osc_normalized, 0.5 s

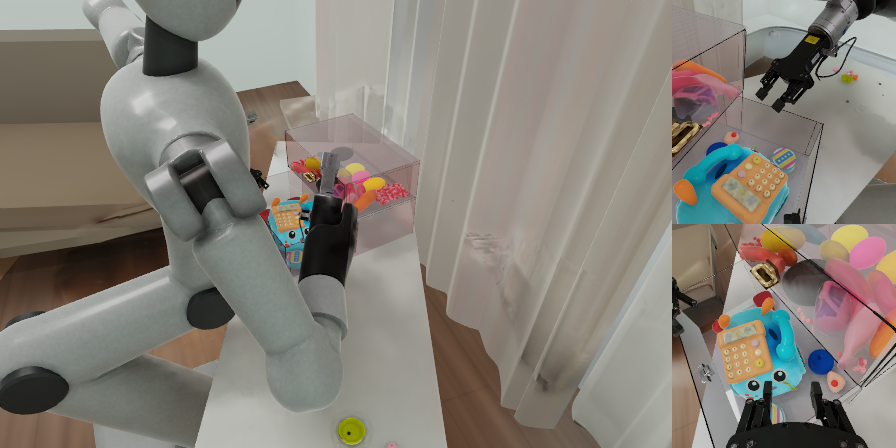R 303 133 158, 25 75 -60, 88 -44 -18, 40. L 200 298 152, 26 -79 -56, -89 -41 18, 0. Camera -72 -763 902, 34 71 -62, 91 -42 1

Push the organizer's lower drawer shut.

[-0.017, -0.172, 0.037, 0.000, 0.000, 0.000, -0.12, -0.165, -0.080, 0.004, -0.181, -0.145, 0.317, 1.00]
